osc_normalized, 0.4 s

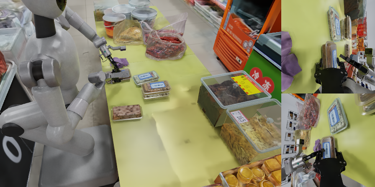R 322 172 79, 57 63 -53, 2 -65 -76, 50. L 322 262 43, 39 -70 -59, 2 -64 77, 62. Camera 242 -848 887, 16 70 -70, 98 -22 0

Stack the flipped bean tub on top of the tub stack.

[-0.003, 0.070, -0.027, 0.000, 0.000, 0.000, -0.42, -0.003, 0.124, 0.011, 0.001, -0.001, -0.006, -0.40]
